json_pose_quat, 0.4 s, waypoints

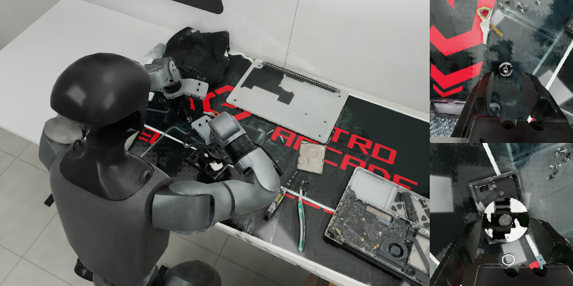R 258 -57 30, 14 26 -96, 89 -47 0, 64. L 358 84 32, 8 -28 -96, -96 -30 0, 36. Camera -205 -305 864, 50 26 -82, 47 -88 0
{"right": {"position": [0.258, -0.057, 0.030], "rotation": [0.075, -0.847, -0.512, -0.125], "gripper": 0.064}, "left": {"position": [0.358, 0.084, 0.032], "rotation": [0.088, 0.797, -0.587, 0.116], "gripper": 0.036}}

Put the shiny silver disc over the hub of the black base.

{"right": {"position": [0.257, -0.056, 0.023], "rotation": [0.074, -0.847, -0.511, -0.126], "gripper": 0.062}, "left": {"rotation": [0.089, 0.796, -0.587, 0.115], "gripper": 0.035}}
